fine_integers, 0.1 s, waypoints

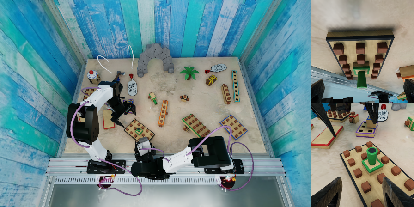R 112 124 79, 88 39 -29, 39 -92 -6, 43. L 232 193 82, -29 -39 -87, 78 -62 2, 91. Camera -152 25 943, 49 2 -87, 0 -100 -2
11209,12392,7942,-22811,-4100,-16770,4288,23249,19282,8181,25524,12166,-6496,9080

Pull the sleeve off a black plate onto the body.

11186,11165,7227,-23014,-4219,-17497,4217,22728,19352,8164,25555,12304,-6857,9080
